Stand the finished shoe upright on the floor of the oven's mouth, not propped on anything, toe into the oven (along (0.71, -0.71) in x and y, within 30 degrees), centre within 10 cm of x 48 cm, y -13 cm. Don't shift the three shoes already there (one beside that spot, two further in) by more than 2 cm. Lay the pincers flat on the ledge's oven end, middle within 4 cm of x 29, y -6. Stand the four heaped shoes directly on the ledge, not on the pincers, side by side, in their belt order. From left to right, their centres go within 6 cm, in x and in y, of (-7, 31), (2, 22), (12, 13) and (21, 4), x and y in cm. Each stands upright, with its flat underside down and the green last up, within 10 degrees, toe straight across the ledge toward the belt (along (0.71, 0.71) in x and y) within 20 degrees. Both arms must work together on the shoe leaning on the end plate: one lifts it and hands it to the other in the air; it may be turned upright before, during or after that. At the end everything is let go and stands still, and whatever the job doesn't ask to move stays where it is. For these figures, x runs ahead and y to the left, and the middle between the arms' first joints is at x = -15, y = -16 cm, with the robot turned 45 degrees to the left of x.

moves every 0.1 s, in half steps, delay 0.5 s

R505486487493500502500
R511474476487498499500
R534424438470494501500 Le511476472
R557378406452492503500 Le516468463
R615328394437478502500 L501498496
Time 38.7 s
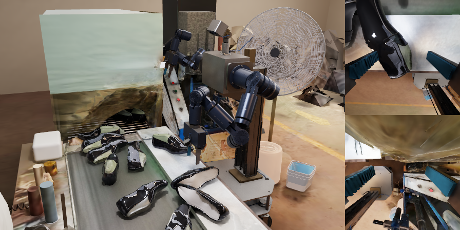C520 R487632811474596488465502594092e484596871 L527684586497600497462502593092e579650576

R664298393431470502500
R723312420440462505500 Le515468467
R762340447450456507500 Le517460461
R762420473472458511500
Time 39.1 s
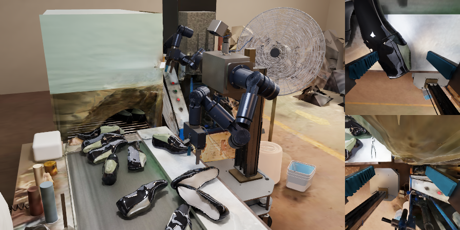C520 R492620801472592471463517591092e484589869 L527684587498600497462502593092e580648574

R752486490489464517500
R717566497507476522500
R687624498519486524500 Le512466473
R629678498525502529500 Le512466473
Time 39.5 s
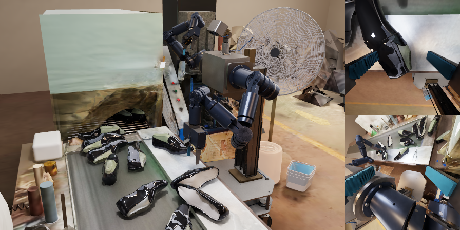C520 R532580782484567428444554563092e491563862 L527684586498600497462502593092e581645571

R585716496529512530500
R515726493528526532500
R465724491526536533500
R412704488517546530500
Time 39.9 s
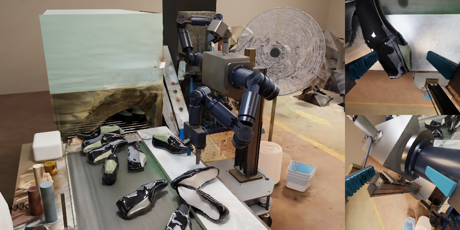C520 R582582779494562422426549545092e520537854 L527684586498600497462502593092e582643569

R368694488510554530500 Le508478486
R342652487499556525500 Le506478485
R322626484490560526500
R312590476477560521500
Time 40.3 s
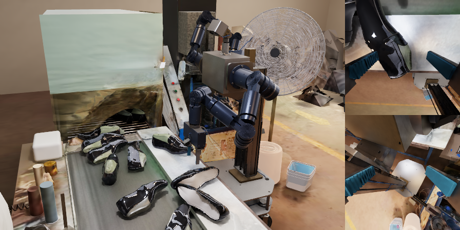C520 R595626778470573438425522562092e564531845 L527684586498600497462502593092e583640566

R304564471466560517500
R316538460457554512500
R328522452452548509500
R346508438447536504500
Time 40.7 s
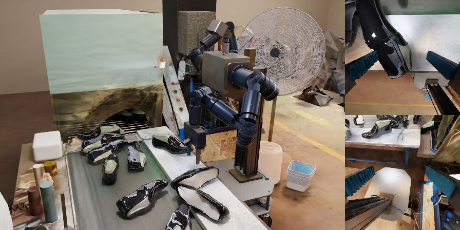C520 R567664775436566461453506588092e603551834 L527684586498600497462502593092e584637565

R357500425442528500500
R377492402442514495500 Le503490493
R390486384443504493500 Le503488493
R408474371451490494500
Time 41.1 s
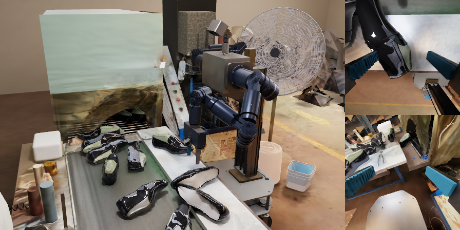C520 R527677769416550478492528596092e622585820 L527684586498600497462502593092e584637565

R421466365458480497500
R433450361469470503500
R442438358475464510500
R452430366487462517500
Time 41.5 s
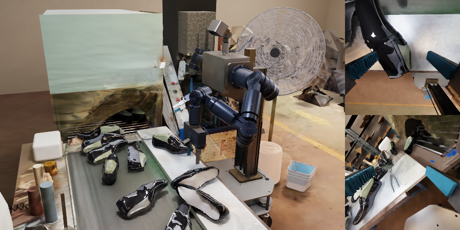C520 R499678751414543473508564576092e622618805 L527684587497600497463502593092e584636564

R459424377496460522500
R464418392505458527500e372592466
R467416402513458533500e350588473
R475434420523460534500 L494498515501506503500
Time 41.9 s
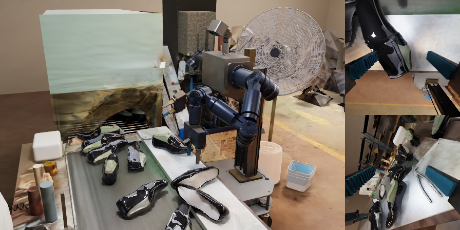C520 R483670722421533449498583556092e608644792 L527684587497600497463502593092e585636564

R486450435528464532500 L489494530502512505500
R495480456537468527500 L477488562507524511500
R502508471543470521500e373516486 L467484588510534514500
R506542500553476513500e380512495 L463488604509540516500
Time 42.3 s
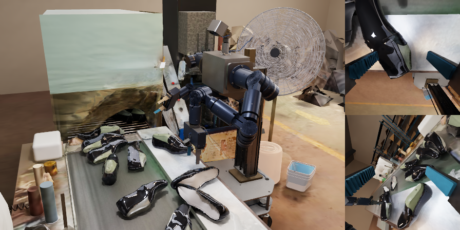C520 R474655697435521427469580551092e584662782 L527684587497600497463502593092e584636564

R507566526561480508500 L461492609507542520500
R509574550558490499500 L461496609509542522500
R507574567553496495500 L460498611506544524500
R504574568547506490500e451494499 L460498611504542523500
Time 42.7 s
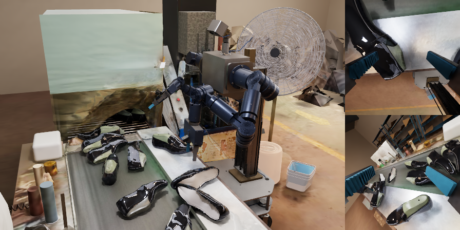C520 R472648685451528418440558556092e558669775 L523682596492600501475497597092e582637566

R501570565541516488500e461496500 L460498611503542525500
R491578552538526491460 L461504609503540525500
R484588537533532491460 L461510609502538524500e478552564
R483586523530532494476 L464518602500532522500e484560575
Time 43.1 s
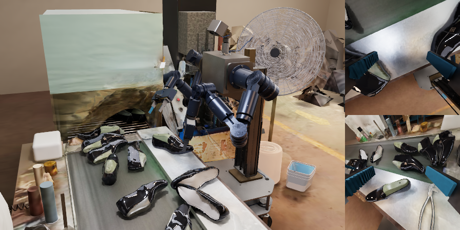C520 R473662692459560431432531567092e539669773 L515680618478597511507490599092e575641572

R482582519525534497494 L467524599501528520500
R489558513517524500500 L478520571501518515500
R493538508511512500500e483500504 L486514544501510509500e504540551
R497518503504504500500e480502507 L493508519499506504500e504532540
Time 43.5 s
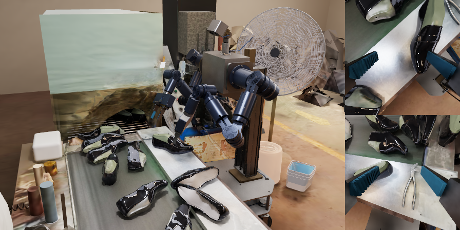C520 R472678704457580458446514583066e534667771 L506680642466591522539493592092e569647581

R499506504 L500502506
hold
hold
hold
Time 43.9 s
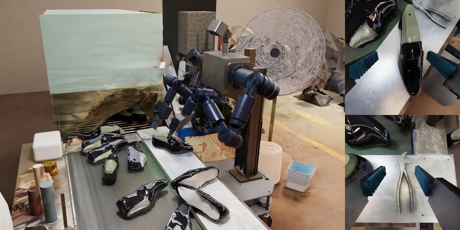C520 R469693707453586480464502593053e535666769 L500684659459586529555499583092e567656592

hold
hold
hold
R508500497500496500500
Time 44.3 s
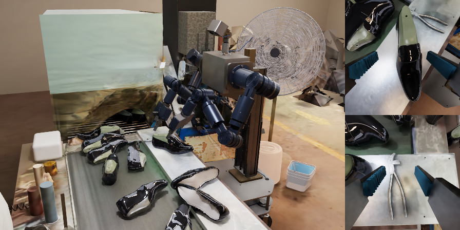C520 R469694707453586482465501594052e533666770 L500685661459586529557499582092e568659596

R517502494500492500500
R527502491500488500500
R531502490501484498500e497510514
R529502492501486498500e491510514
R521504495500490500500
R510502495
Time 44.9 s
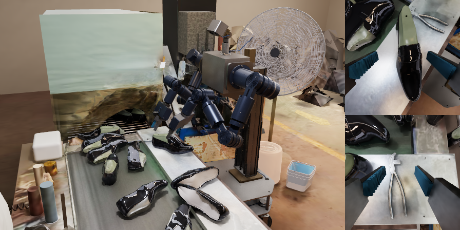C520 R470694706453586481463501593052e533667770 L500685661459586529557499582092e568659596

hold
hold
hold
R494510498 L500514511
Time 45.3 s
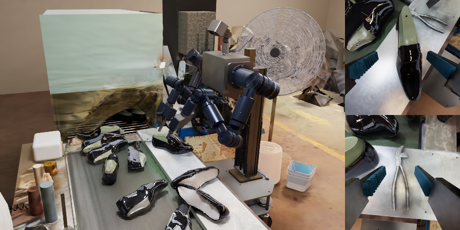C520 R476694704456587477454501589052e534668772 L500685661459586529557499582092e568659596

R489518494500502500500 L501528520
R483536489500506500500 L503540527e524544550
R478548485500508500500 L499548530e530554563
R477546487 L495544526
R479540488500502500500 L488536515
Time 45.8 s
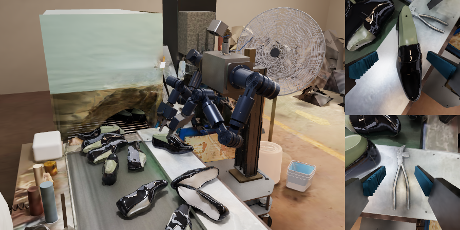C520 R476694704456586476453501588052e534669773 L500686661458586529556500583092e568660597

R482534491 L485532511e518524537
R486528492 L485532511e519528546
R489518496e483500506 L489526511
R493512497e481500506 L491520507
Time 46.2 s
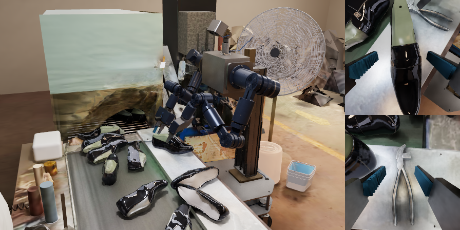C520 R473702701455586477456501590052e533669773 L499694666458586529556500583092e572667605

R496506499 L497510503e508510518
Le507508515
hold
hold
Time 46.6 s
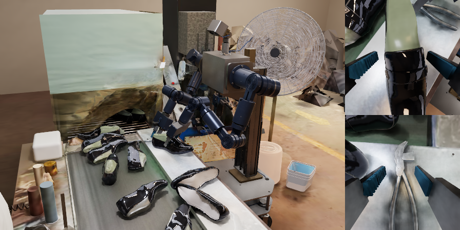C520 R469709700455586478457501590052e532669774 L496701668458586529556500583092e575671612

hold
R500500500500500500460 L500500500500498500460
R498500499500500500460 L500500500500498500460
R500502500500500500467 L499500502500500500460
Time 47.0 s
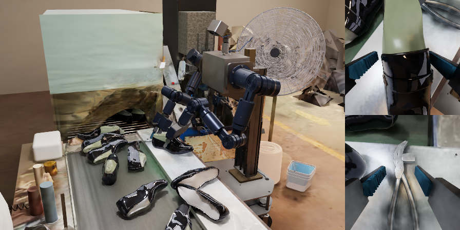C520 R469710699455587478457501590052e530670775 L495703669458586529556500583092e576672614

R500500500500500500483 L498500499500500500460
R500500500500502500483 L500500500500500500460
R500500500500500500483 L500500500500500500460
hold
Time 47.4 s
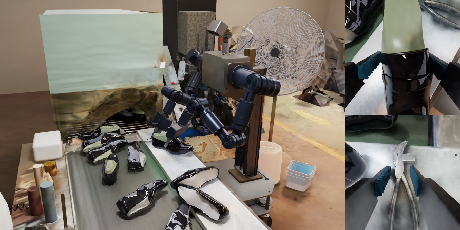C520 R469710699455586478457501590026e530670775 L496703669458586528556500583072e576672614

R500490500 L500486500
R500478500 L500472500
R496468516 L501450498500502500490
R492456527 L500428500502506501490e467484524
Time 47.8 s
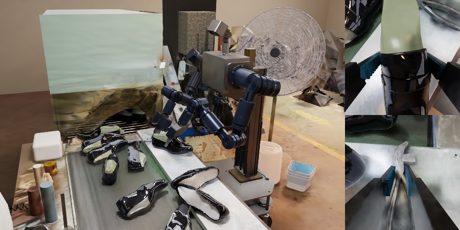C520 R468710699455586478457501590018e530669775 L496703669458586529556500583071e576672614

R484470558 L507440492502524501490e473482505
R478486586500496500490 L514458486500540500490
R474500603 L519478477500556500490
R470504606500496500490 L521490474500566500490
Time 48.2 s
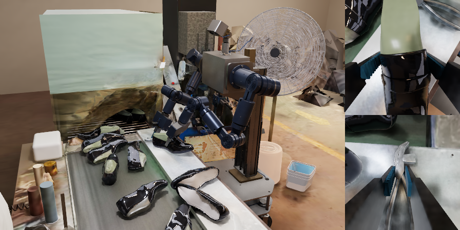C520 R469708700455587478457501590018e530670775 L496699669459587528556500583070e574671614

R474508602 L524508471501566498490
R475510593500498500490e510522557 L524520471503568499490
R484518558e518514537 L519540477501552498490
R494524534 L513554483500538500490
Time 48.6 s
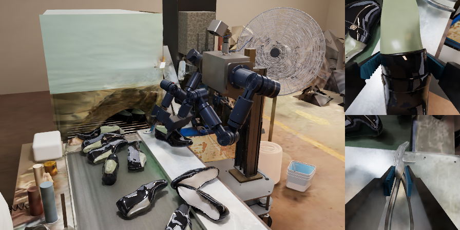C520 R465702714455586477455501589018e528673782 L499689666467587537574500567070e569667612

R497526514 L507548492500520500490
R499528504 L503538497
R500520500 L502526501
R500514500 L500516500
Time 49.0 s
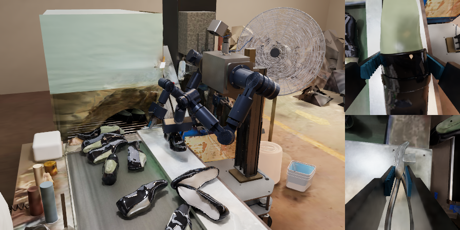C520 R459704734456587476453500588018e528678795 L504692660489587549597499523070e567660600

R500506500500498500529 L499506502502500501523
R500500500502498501529 L499500502502500501523
R500500500502500501519 L500498500500500500516
hold
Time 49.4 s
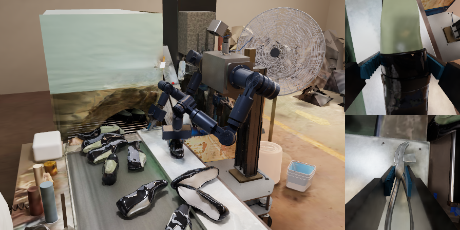C520 R459709737456587476453501588018e530680799 L505701659495587550599499511070e568660599

hold
hold
hold
hold
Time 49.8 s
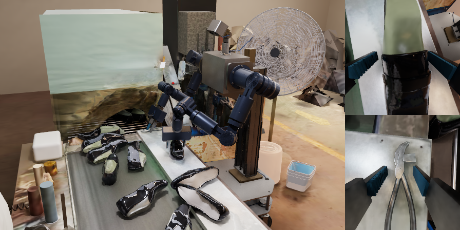C520 R459710737456587476453500588046e531680800 L504702659495586550599500511093e569661599

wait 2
R500492500 L501486492
R500484500 L502472484
R505460491498494499500 L496440460499500508500
R512442481496490499500 L491412439496500518500
R523418462494482498500 L479418430491498535500
R534402449493472497500 L470432431488496549500
R542412435489464496500 L466452438483494556500
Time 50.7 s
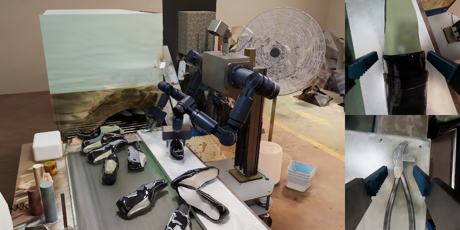C520 R459710737456587477453500588046e530680799 L505700658495586551599500510093e569660597

R547428426486460497500e486472448 L465464444481494557500
R555458416484454498540e510486463 L469470447480494552500
R566480405480446497540 L465470446476492551500
R568492400477444500529 L474478460482494536500
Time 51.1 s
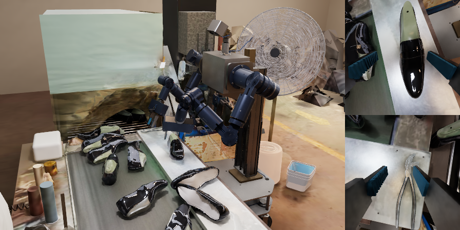C520 R463696731460587470443503582046e525677793 L501683646477585547597520511093e572657590

R569496398473446503508 L484484475490496522500
R570502400473448505500 L492492488496498511500
R570506400472450506500
R566516405474458505500
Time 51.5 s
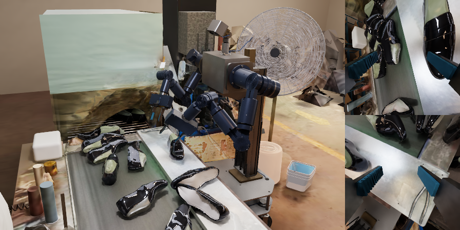C520 R474683714475583450419511558074e522672785 L493675633441574532580559509093e585662585

R560524414477464504500
R544520440481476504500 Le499492491
R527514461489486502500e518500492 Le500492489
R513506482496494500500
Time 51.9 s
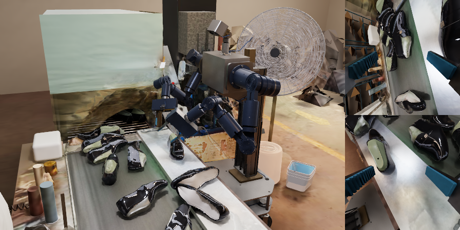C520 R488683693498570429403515518092e526673784 L490672629430567526570571507093e591666586

R506500496
hold
hold
hold
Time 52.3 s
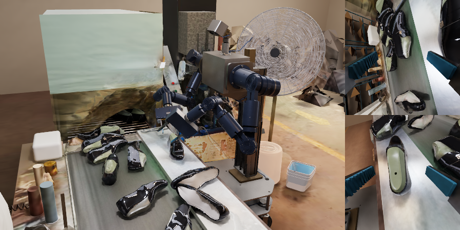C520 R499687677513559421401512493092e530674783 L490672629430567526570571506093e592665585

R502506488
R506512479
R511520466
R513526454
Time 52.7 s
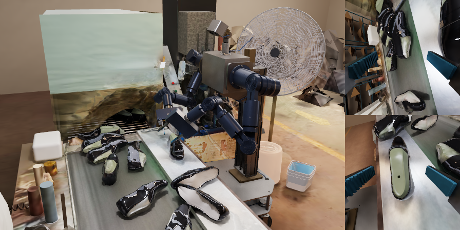C520 R501688676515559420401512491092e531674782 L490672629430567526570571506093e592665585

R512522457
R511520466
R507520471
R505518474
R504516474
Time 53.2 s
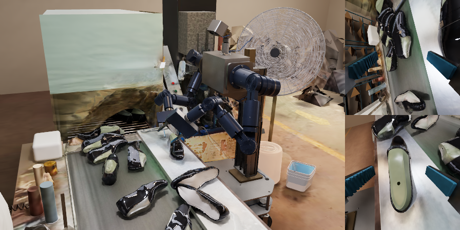C520 R502691670515558420401513491092e532673780 L490672629430567526570571506093e592665585

R504516474
R503512480
R503510486
R502504494e493504506
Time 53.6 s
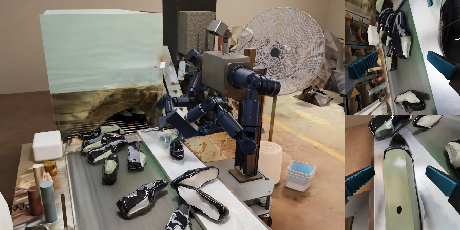C520 R504696663515558420401513491092e533671777 L490672629430567526570571506093e592665585

Re495504509
hold
hold
hold
